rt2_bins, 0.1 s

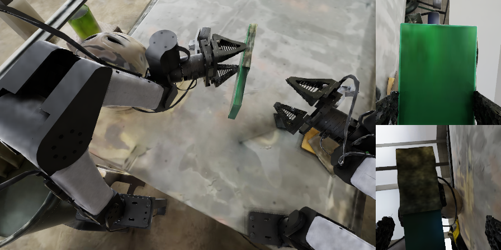R 302 -183 156, 65 75 -12, -13 -5 -99, 94. L 382 -67 182, 29 -96 0, 1 1 100, 74. Camera 53 0 552, 36 9 -93, 11 -99 -6

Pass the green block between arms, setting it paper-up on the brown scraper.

0 126 131 130 129 127 130 1 128 128 128 128 128 128 165
